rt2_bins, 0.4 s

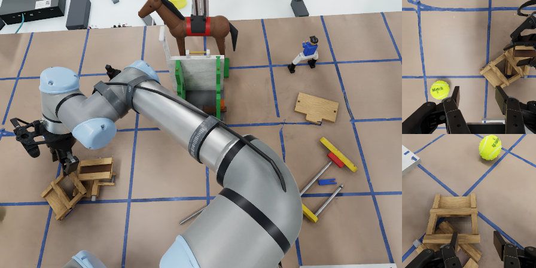R 405 421 84, -35 39 -85, 75 67 0, 55. L 363 536 227, 0 -1 -100, 1 -100 1, 56. Camera 175 -20 791, 40 4 -91, -2 -100 -5

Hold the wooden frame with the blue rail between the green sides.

0 124 134 117 128 128 128 174 128 128 128 128 128 128 92
